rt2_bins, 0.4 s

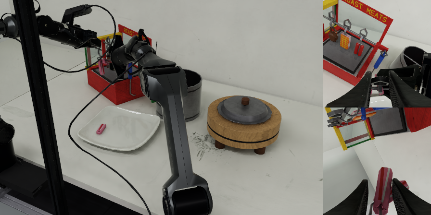R 413 195 209, 39 79 -48, -43 -31 -85, 29. L 380 231 278, 86 -18 -48, -2 -95 32, 21. Camera -546 -541 711, 76 42 -50, 49 -87 0

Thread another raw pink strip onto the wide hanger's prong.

0 128 129 129 128 127 127 175 128 128 128 128 128 128 255
